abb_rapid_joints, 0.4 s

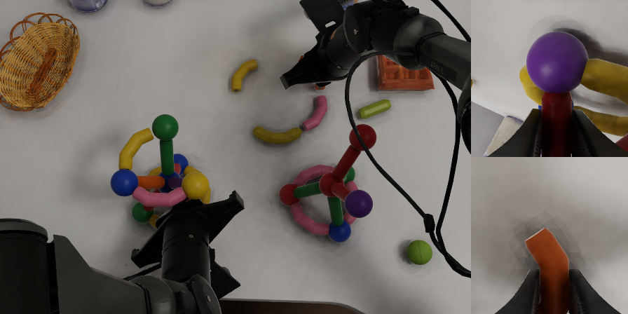R joints 21 128 -85 4 34 -9, 441 -112 26, 24 18 -95, 50 -87 -4, 17. L joints -78 114 -37 80 50 -5, 217 81 50, 74 7 -66, -41 84 -36, 17. Camera -2 4 805, 36 1 -93, 2 -100 -1
T_ROB_R: MoveAbsJ [20.7,128.4,-85.2,4.5,33.8,-9.2], vmax, fine, tool0;
T_ROB_R: g_MoveTo 16.5;
T_ROB_L: MoveAbsJ [-78.3,114.3,-37.5,80.2,49.5,-5.5], vmax, fine, tool0;
T_ROB_L: g_MoveTo 17.2;

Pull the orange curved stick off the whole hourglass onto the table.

T_ROB_R: MoveAbsJ [20.8,129.5,-84.6,4.3,32.2,-8.9], vmax, fine, tool0;
T_ROB_R: g_MoveTo 2.0;
T_ROB_L: g_MoveTo 4.3;
